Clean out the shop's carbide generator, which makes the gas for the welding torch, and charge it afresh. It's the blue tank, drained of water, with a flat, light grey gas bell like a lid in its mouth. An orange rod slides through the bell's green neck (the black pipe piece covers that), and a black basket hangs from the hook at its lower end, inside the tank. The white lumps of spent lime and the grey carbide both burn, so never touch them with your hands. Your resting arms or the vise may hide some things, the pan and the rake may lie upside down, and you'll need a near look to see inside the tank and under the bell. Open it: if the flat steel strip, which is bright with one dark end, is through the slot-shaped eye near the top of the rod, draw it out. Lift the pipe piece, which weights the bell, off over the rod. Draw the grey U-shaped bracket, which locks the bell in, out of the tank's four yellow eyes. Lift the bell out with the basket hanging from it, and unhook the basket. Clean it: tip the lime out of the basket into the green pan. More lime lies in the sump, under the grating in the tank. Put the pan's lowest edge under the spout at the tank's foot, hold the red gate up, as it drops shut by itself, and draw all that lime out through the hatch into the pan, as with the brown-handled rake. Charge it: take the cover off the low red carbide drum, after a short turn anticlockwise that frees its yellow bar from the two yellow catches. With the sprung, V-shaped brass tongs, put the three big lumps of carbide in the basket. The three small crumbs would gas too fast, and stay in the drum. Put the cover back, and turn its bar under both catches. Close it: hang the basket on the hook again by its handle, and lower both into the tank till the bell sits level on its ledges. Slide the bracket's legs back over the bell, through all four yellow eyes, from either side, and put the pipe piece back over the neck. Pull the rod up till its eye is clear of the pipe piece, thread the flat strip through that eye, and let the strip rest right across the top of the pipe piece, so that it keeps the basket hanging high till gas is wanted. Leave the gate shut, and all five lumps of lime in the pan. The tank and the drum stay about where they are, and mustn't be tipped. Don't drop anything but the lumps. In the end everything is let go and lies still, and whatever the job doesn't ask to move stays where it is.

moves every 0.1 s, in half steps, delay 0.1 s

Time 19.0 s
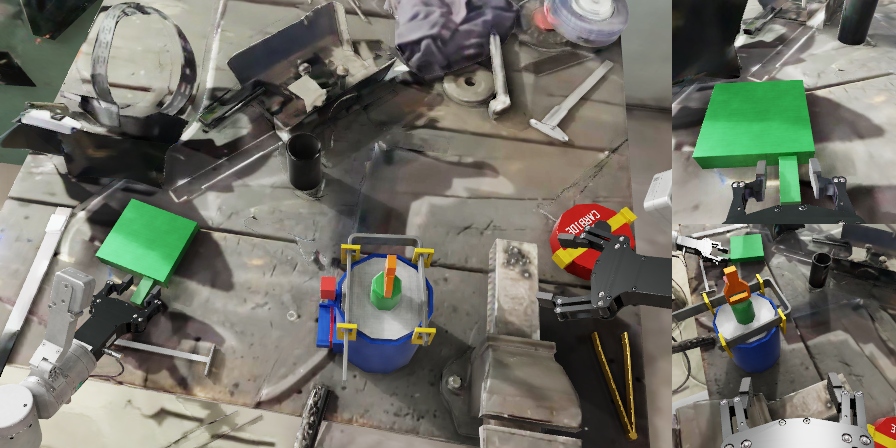C562 R560656315427557537545500589071e635654224 L427717334534543584593500463041e390635223

L503512504
L501510504
L500504502
hold
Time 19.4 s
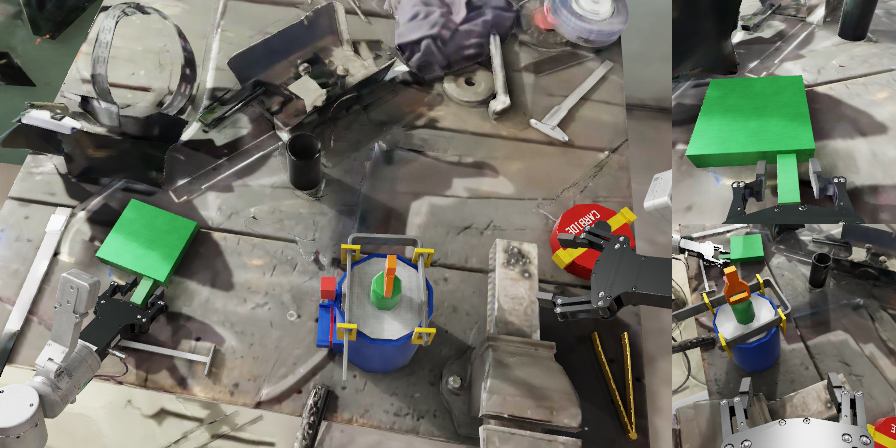C562 R560656315427557537545500589071e635654224 L428719334534542584593500463041e390638223

L500498502500500500460
L500498502500500500460
L500498502500500500472
L500498502502500500484
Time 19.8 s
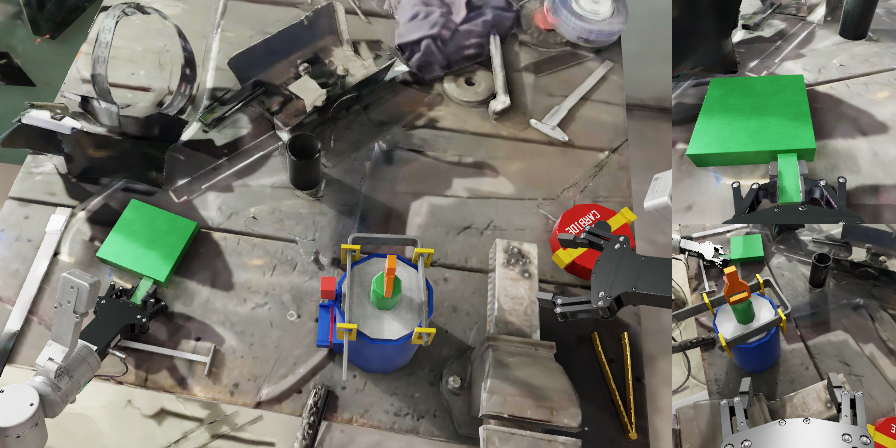C562 R560656315427557537545500589071e635654224 L428720334534543584593500463018e390638223

L500498502502500500484
L500498500500500500484
hold
hold
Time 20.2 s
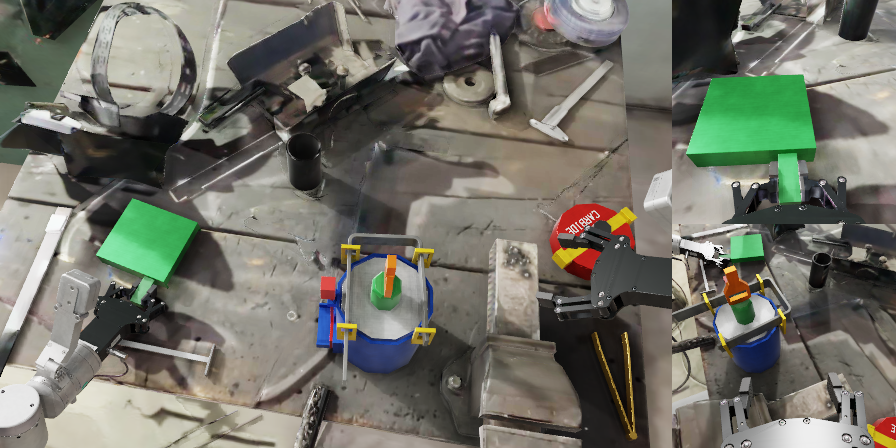C562 R560656315427557537545500589071e635654224 L428720334534542584593500463018e390638223

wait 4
L527468504
L554438509
L573442514
L575466516
L579484514
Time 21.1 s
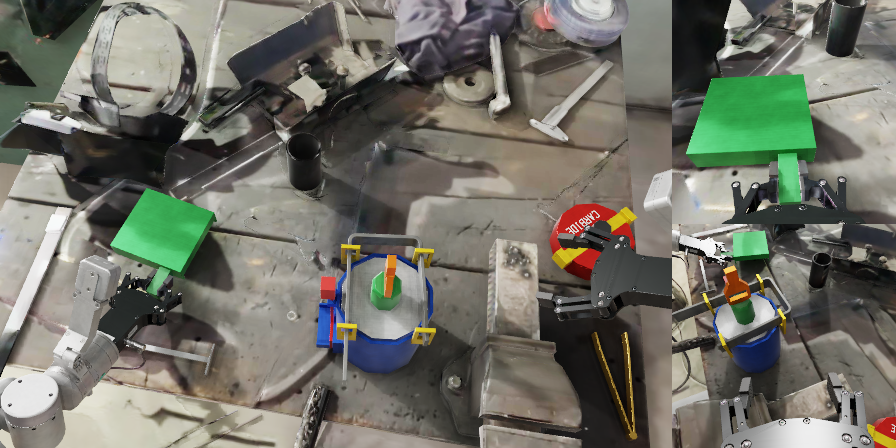C562 R560656315427557537545500589071e635654224 L437712336533544584593500464018e390636223

L552486511
L547478520
L552472529
L569462535
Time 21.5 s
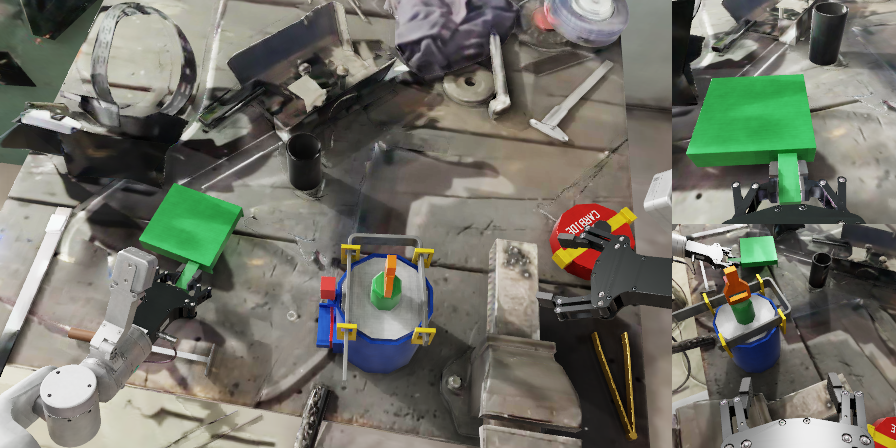C562 R560656315427557537545500589071e635654224 L448711338533545583593500463018e390642225

L544470526
L543448533
L548424544
L546386538504500497490
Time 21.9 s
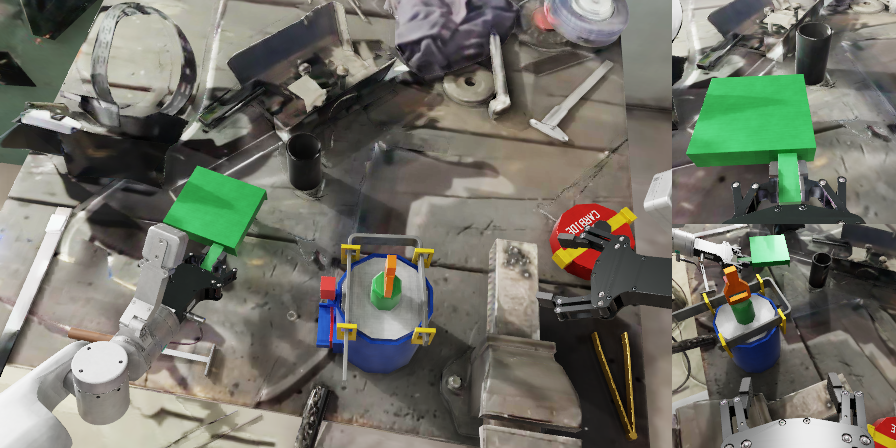C562 R560656315427557537545500589071e635654224 L457705344533545583593500463018e391649228

L526374525502498498490
L508416515519518538490
L503462510534540576490
L502496500534546586490
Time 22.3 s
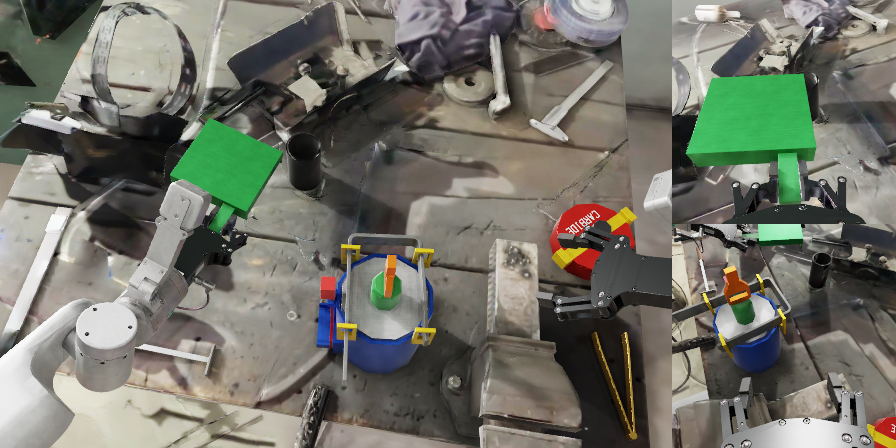C562 R560656315427557537545500589071e635654224 L462687348532544584587521456018e392650230

L502494500534546584490
L500494502534544584490
L500494502534544586490
L502494502534546586490
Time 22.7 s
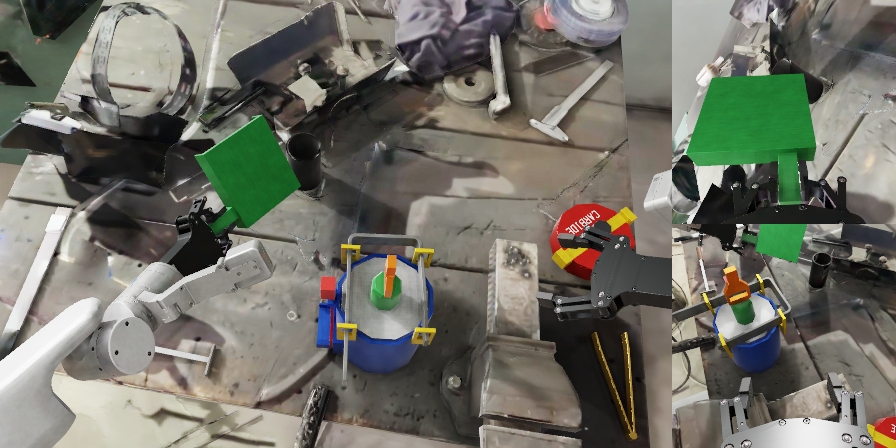C562 R560656315427557537545500589071e635654224 L462687348532545584535576446018e392648231

L504494501534546584490
L502494502534546586490
L500496502534546586490
L498496502534546584490
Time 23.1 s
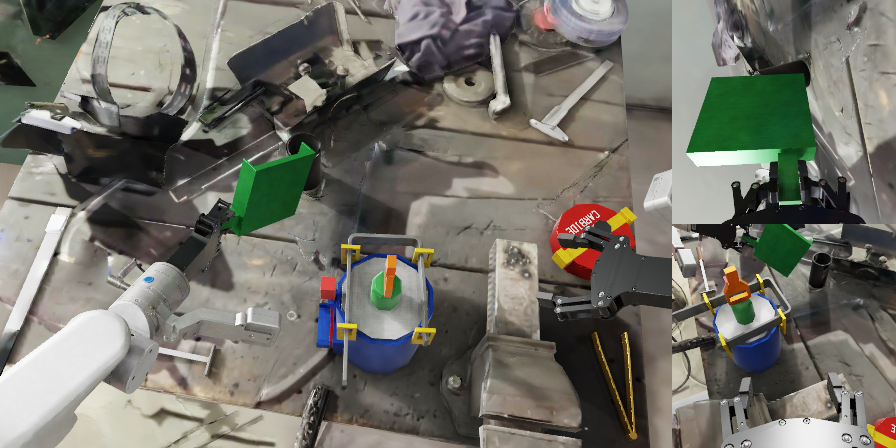C562 R560656315427557537545500589071e635654224 L462687348532544584462587468018e392647231

L498496502534544586490
L496496503534544586490
L500496502534546586490
L500496502534546586490
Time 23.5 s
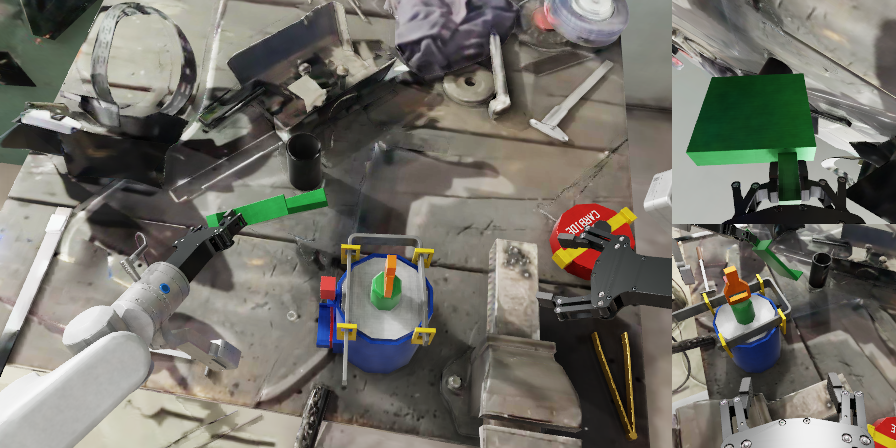C562 R560656315427557537545500589071e635654224 L462687348532544584412546509018e392646232

L500496502534544584490
L501524508519526548490
L504554512503506510490
L505544507
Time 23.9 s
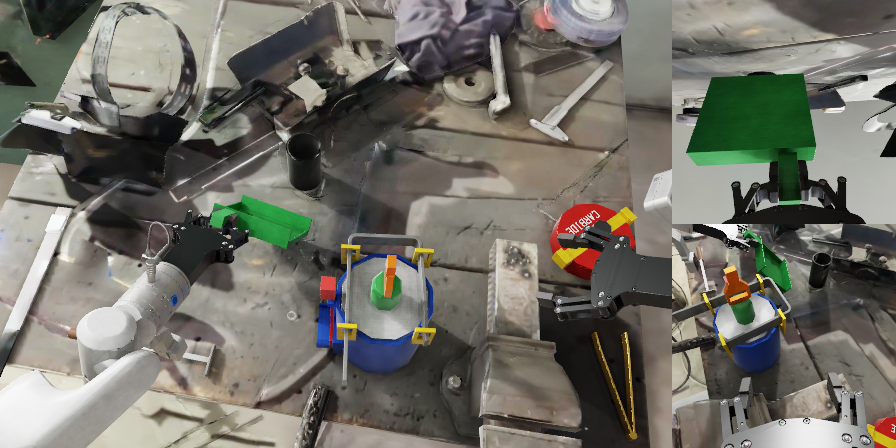C562 R560656315427557537545500589071e635654224 L462690349532544584407500536018e392646233

L499538494490500503490e504518503
L494536487487500506490e502514502
L491544475477500509490
L485558462465500513490
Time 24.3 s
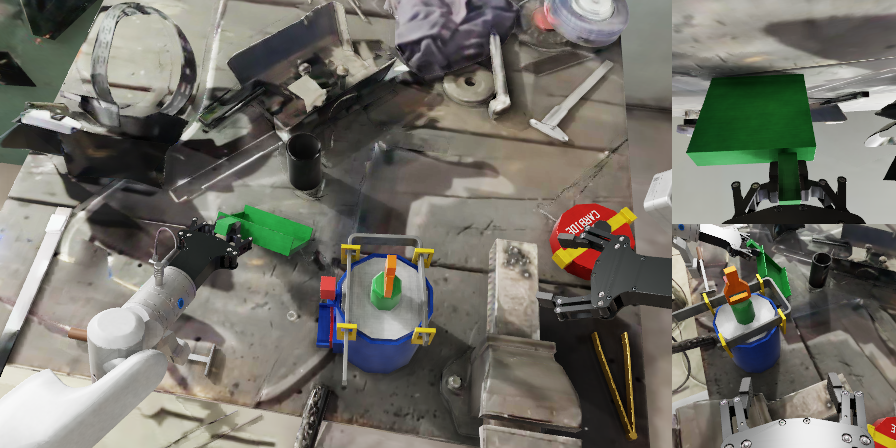C562 R560656315427557537545500589071e635654224 L462696348531549581407500536018e393649234

L485562462462500515490
L488556467464500515490
L490554473465500513490
L493552479469500512490
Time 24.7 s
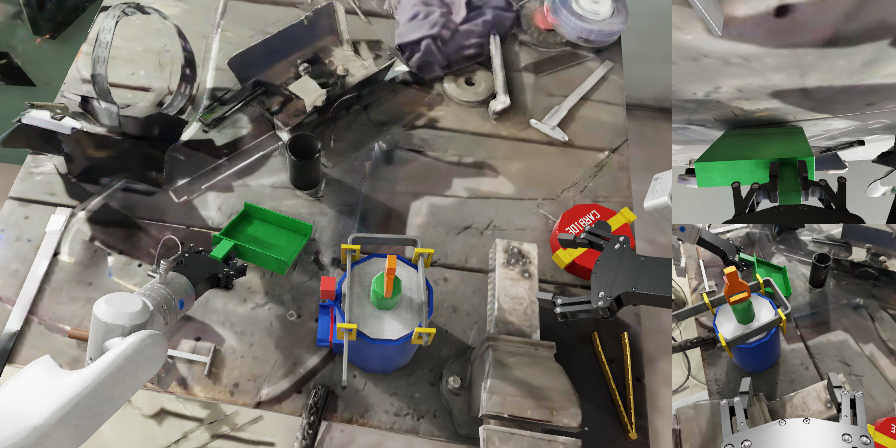C562 R560656315427557537545500589071e635654224 L459706341525571566407500536018e394651237

L496536488479500509490
L496534488481500507490
L496536488481500507490
L497536490483500506490
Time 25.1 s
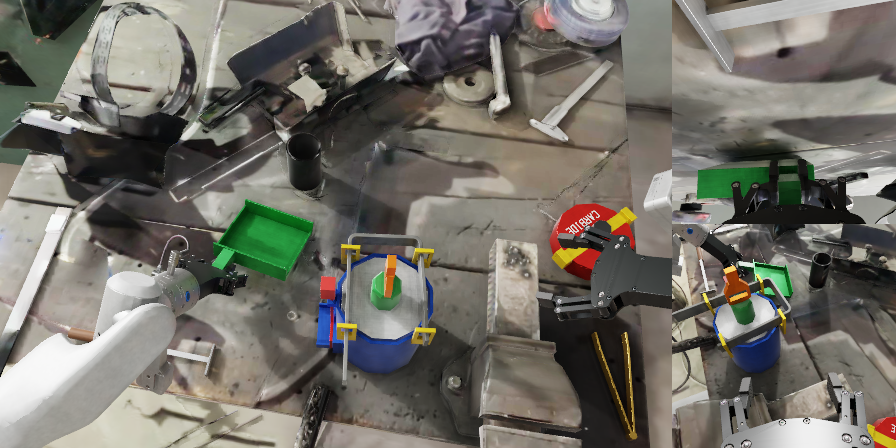C562 R560656315427557537545500589071e635654224 L458713339521581555407500535018e397654241

L499524494489502506490
L499520494488502504490
L499520494488500504490
L501522494488500504490
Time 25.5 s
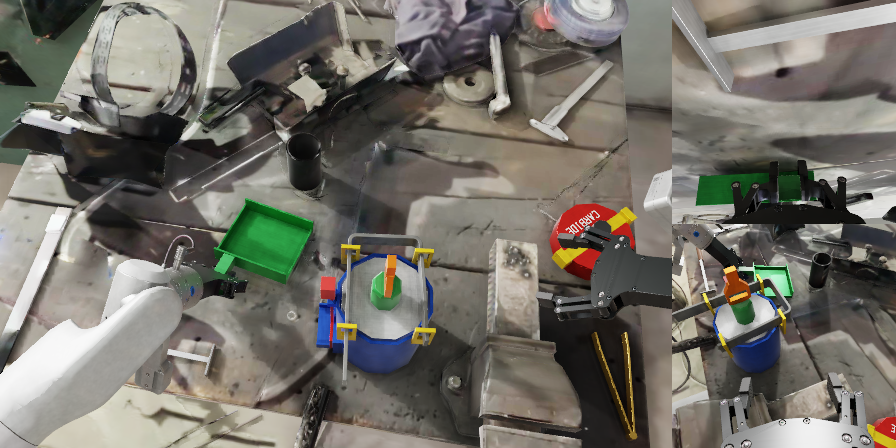C562 R560656315427557537545500589071e635654224 L458716338518586548407500536018e399655245

L501522494489500506490
L499522496489500506490e509490519
L499516496492502503490e504484516
L500506498
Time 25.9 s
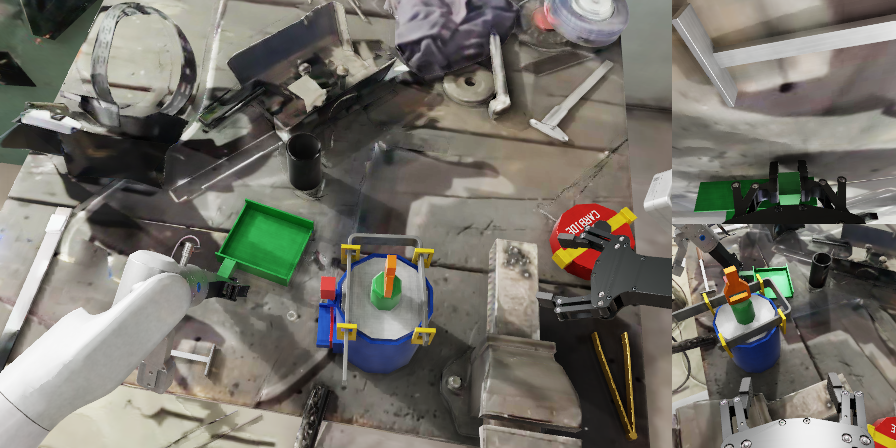C562 R560656315427557537545500589071e635654224 L458720338516589542407500536018e401656248

hold
L500504498
L500504498
L500504498
L500504498
L500504498
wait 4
L500500498500500500514
L500500498500500500507
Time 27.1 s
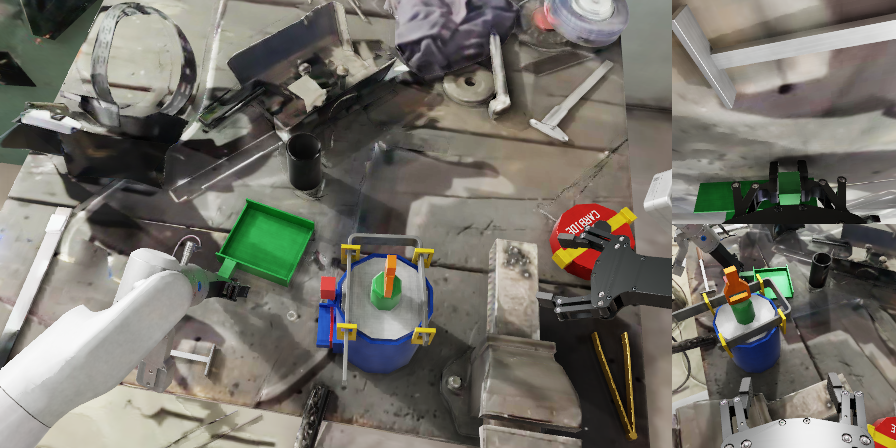C562 R560656315427557537545500589071e635654224 L458721337516590541407500536018e401655249

L500500500500500500505
hold
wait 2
L501496508
L504494514
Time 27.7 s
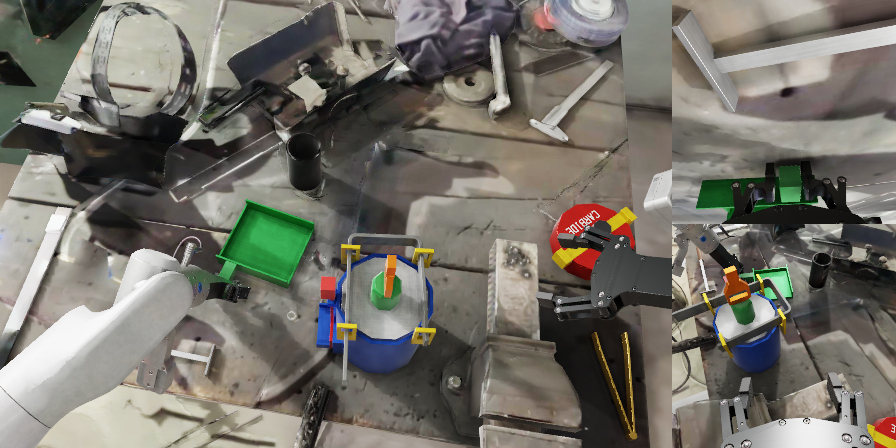C562 R560656315427557537545500589071e635654224 L458721337516590540407500536025e401655249

L504494514
L503496508502500500476
L503496504502500500476e498490502
L502496502502500500484e498490502
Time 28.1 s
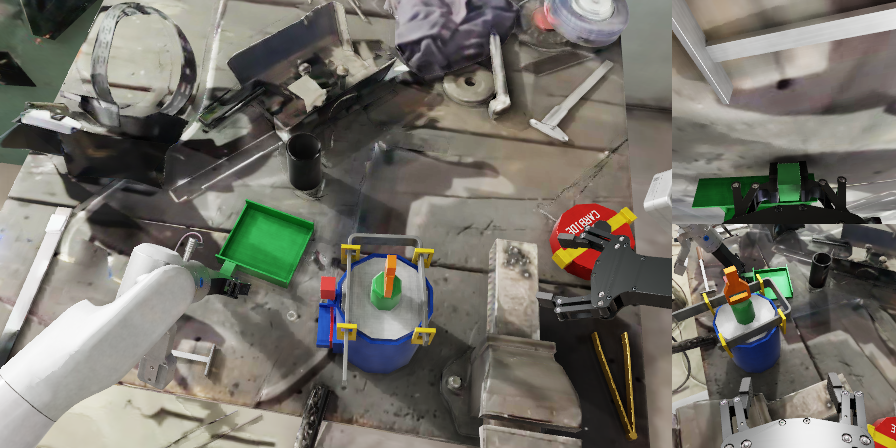C562 R560656315427557537545500589071e635654224 L458721339516590540407500536018e402655250

L500494502502500500483
L500494502502500500483
L500496502
L500496502
L500496502
L500496502
L501494504
L501496504
L500496502
L500496502
L500496502
L500496502
L500496502
L502496502
L502496502
L501496504
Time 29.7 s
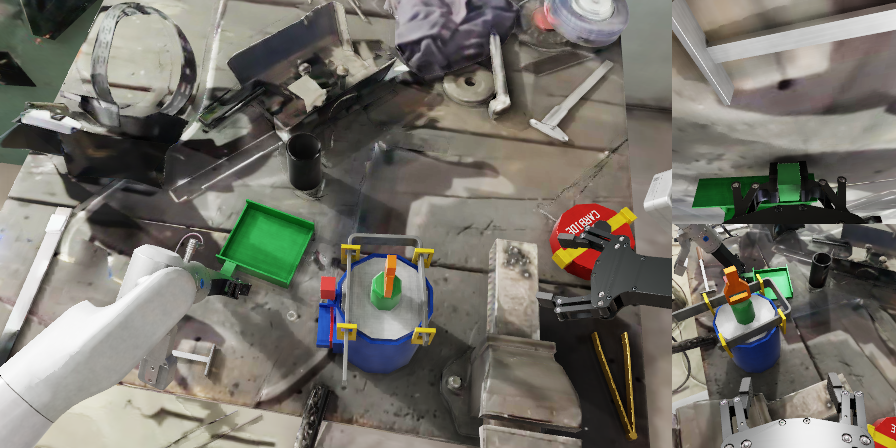C562 R560656315427557537545500589071e635654224 L458721339515590541407499536018e402654250

L501496504
L502496502
L500496502
L501496504
L503496504
L502496502
L500496502
L503496504
L503498504
L500496502
L502496502
L502498502
L503496504
L509482479500492498490
L518468453500486498490
L522474439502486500490
L519490433502484500490
L519500431500482500490
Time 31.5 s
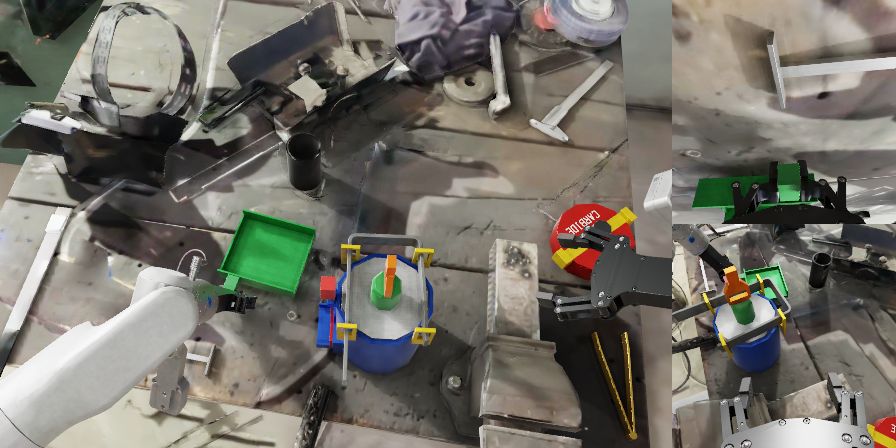C562 R560656315427557537545500589071e635654224 L461716329512590543404500526018e399652246

L519502429498482500490
L519500429500482500490
L519500429500484500490
L517508433500486500490
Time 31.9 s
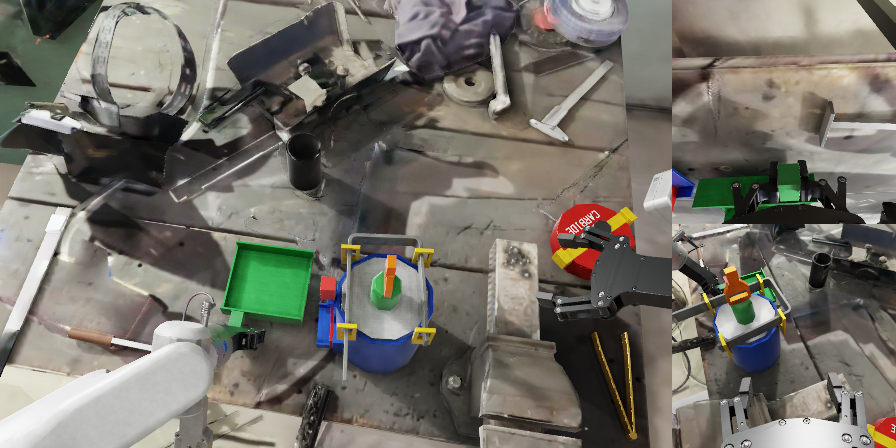C562 R560656315427557537545500589071e635654224 L465716315506590544401500512018e397651243

L514512442500488500490
L507510461498494500490
L503514477
L500520484
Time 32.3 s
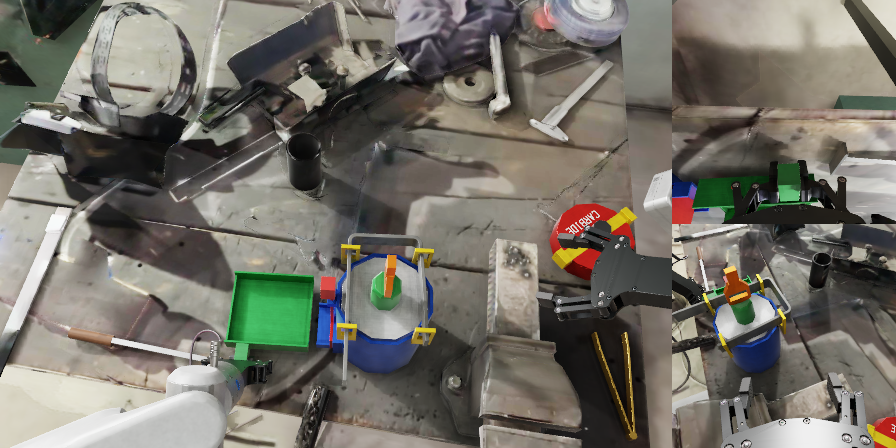C562 R560656315427557537545500589071e635654224 L467718305503590543400500506018e396651241

L500516488e498492500
L499506494e498490502
L510498501
L520498499
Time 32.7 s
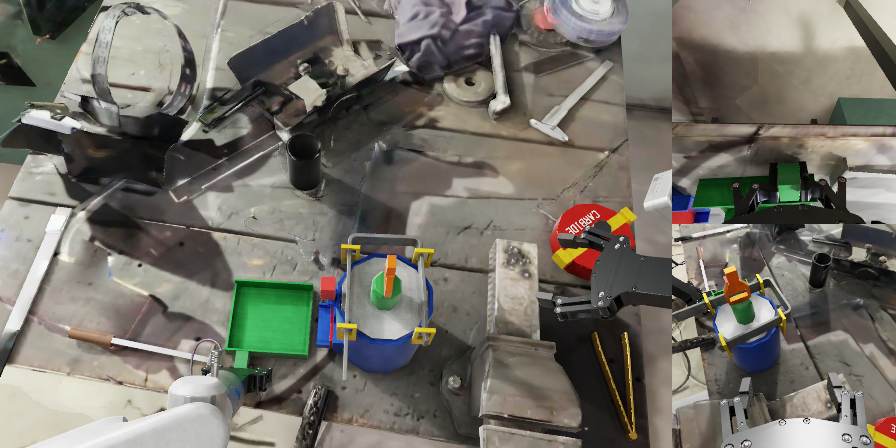C562 R560656315427557537545500589071e635654224 L467721303502590543400500505018e396650241

L526498499
L516498500
L514498500
L514498502
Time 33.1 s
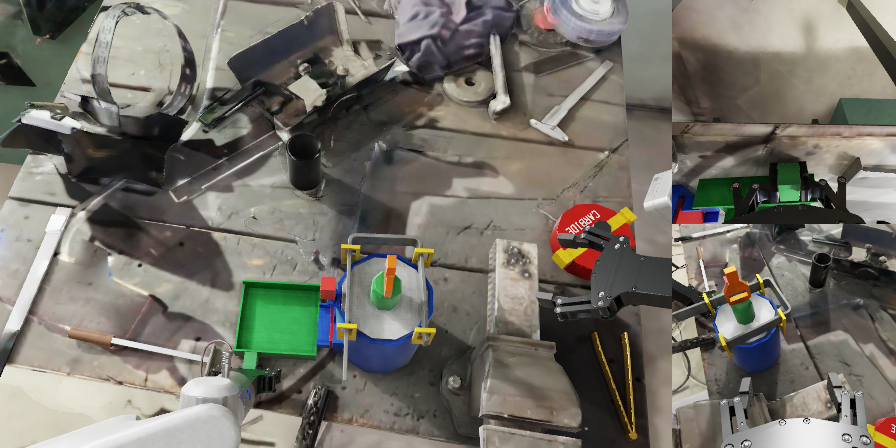C562 R560656315427557537545500589071e635654224 L470721303502590543400500505018e397652243

L518498502e509494521
L518498502e509492521
L514498502
L508498501502500500520
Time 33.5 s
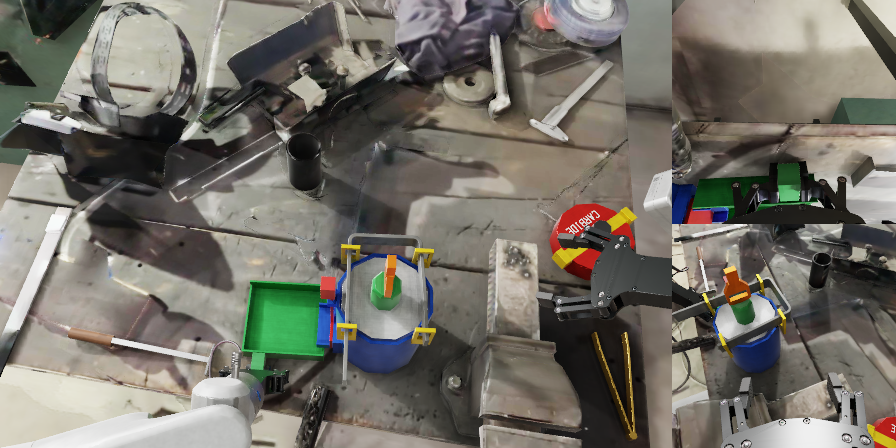C562 R560656315427557537545500589071e635654224 L473721303502590543400500506018e399651246

L504498501502500500519
L502500500500500500516
L502500500
hold
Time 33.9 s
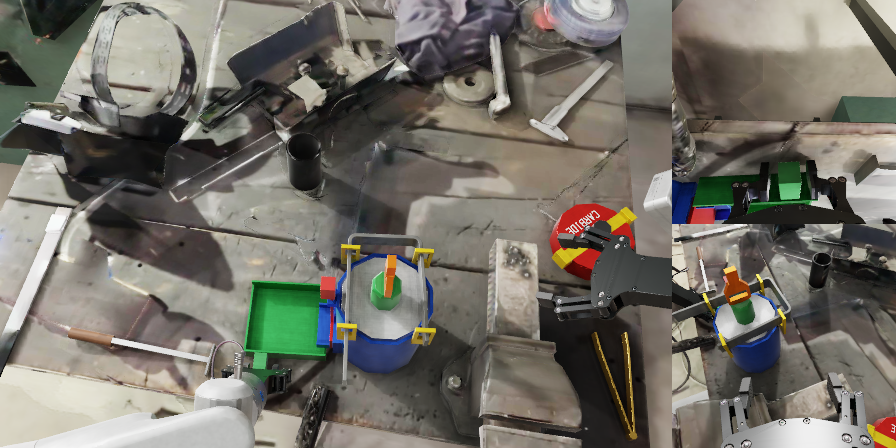C562 R560656315427557537545500589071e635654224 L474721303502590544400500505035e399651247

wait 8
L501456508498496498500
L502410514496492497500
L507402533495484491500
L503420540490476485500
